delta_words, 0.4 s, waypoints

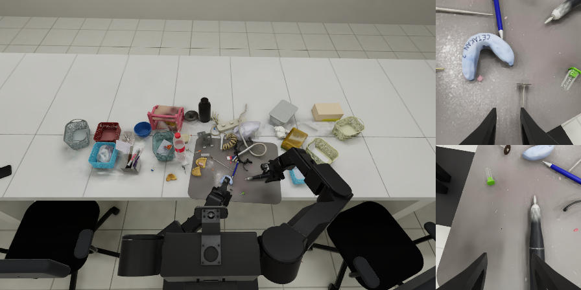R 280 1129 585, -50 86 -9, -19 0 98, 45. L 69 1182 522, 32 75 58, 88 -1 -47, 24. Camera 1212, 2 82 57, 100 -3 0

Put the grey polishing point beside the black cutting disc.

R right 0 open 1 L left 139 up 31 away 88 tipnear 2 ccw 24 tipleft 1 open 1
